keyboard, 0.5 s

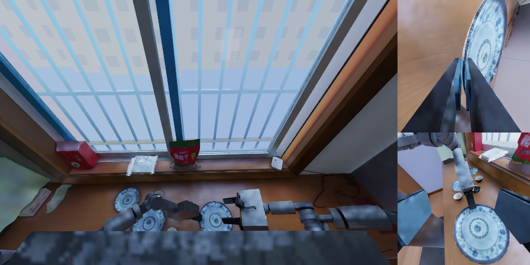R 120 629 199, -91 41 9, 20 26 95, 78. L 6 800 219, 75 66 -7, 66 -75 -5, 4. Base. Camera 881, 0 68 74, 100 -1 0

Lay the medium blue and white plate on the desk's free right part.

R> x2 L> a3 f43 x4
